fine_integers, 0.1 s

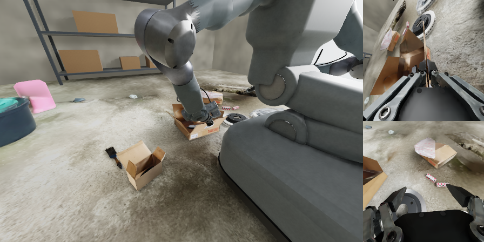R 410 -350 220, 76 18 -62, 26 -97 3, 101. L 217 125 152, 40 -71 -58, -81 2 -58, 5. Camera -368 635 569, 78 -39 -48, -45 -89 0
41015,-35013,22042,-27284,-3825,-13284,10140,21672,12459,15185,16112,-21522,13726,483

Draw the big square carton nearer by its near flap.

41015,-35013,22042,-27284,-3825,-13284,10140,20672,12344,15274,15913,-21513,13633,0
